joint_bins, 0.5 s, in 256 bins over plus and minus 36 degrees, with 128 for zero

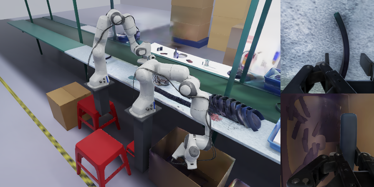R joints -75 82 -14 -95 70 138 -60, 40 -710 403, 39 29 -88, 92 -3 39, 23. L joints -37 18 9 -142 -9 160 -34, 423 92 762, 0 0 -100, -21 98 0, 57. Camera -917 -1127 1675, 60 59 -54, 70 -71 0

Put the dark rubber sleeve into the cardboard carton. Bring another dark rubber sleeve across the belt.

128 130 128 130 128 128 130 204 128 128 128 128 128 128 128 164
